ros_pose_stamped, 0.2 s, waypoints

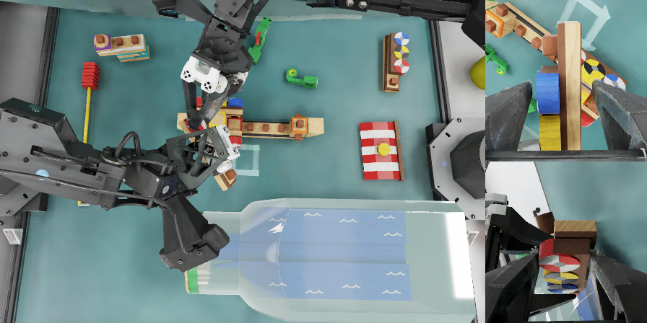R 43 64 188, -72 41 -57, 49 -28 -82, 37. L -19 48 164, 27 -42 -87, -35 80 -49, 45. Camera -126 4 667, 21 -1 -98, 1 -100 1
right_pose: {position: {x: 0.0431, y: 0.0635, z: 0.1876}, orientation: {x: -0.766, y: -0.443, z: 0.234, w: 0.401}}
right_gripper: {position: 0.0368}
left_pose: {position: {x: -0.0195, y: 0.0479, z: 0.1644}, orientation: {x: -0.210, y: 0.943, z: -0.240, w: 0.090}}
left_gripper: {position: 0.0451}

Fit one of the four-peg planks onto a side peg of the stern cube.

right_pose: {position: {x: 0.0440, y: 0.0633, z: 0.1869}, orientation: {x: -0.768, y: -0.444, z: 0.230, w: 0.401}}
right_gripper: {position: 0.0000}
left_pose: {position: {x: -0.0186, y: 0.0450, z: 0.1583}, orientation: {x: -0.220, y: 0.940, z: -0.245, w: 0.089}}
left_gripper: {position: 0.0459}
